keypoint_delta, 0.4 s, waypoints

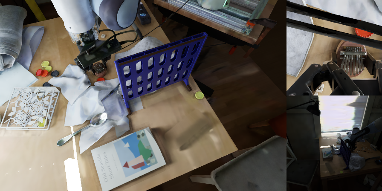R -186 521 401, 1 100 0, -82 1 -57, 51. Camera 535, 0 88 47, 100 0 0

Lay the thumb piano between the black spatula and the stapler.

R503449577468500476532499523
